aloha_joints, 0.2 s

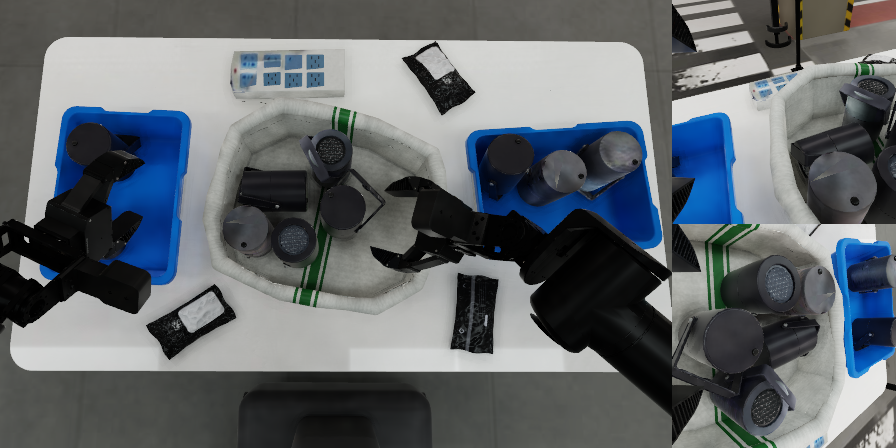R joints -31 -48 50 -111 -24 37 36, 431 -65 159, 22 69 -69, 97 -25 5, 86. L joints -19 83 -44 -124 -18 17 -22, 470 279 223, 66 -31 -68, -63 27 -73, 94. Camera 300 8 874, 17 -1 -99, 1 -100 1
[-0.326, 1.442, -0.768, -2.170, -0.308, 0.300, -0.390, 1.00, -0.539, -0.838, 0.880, -1.940, -0.415, 0.638, 0.623, 0.91]

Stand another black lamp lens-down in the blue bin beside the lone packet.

[-0.326, 1.442, -0.768, -2.170, -0.308, 0.300, -0.390, 1.00, -0.680, -0.674, 1.019, -1.792, -0.264, 0.591, 0.831, 0.91]
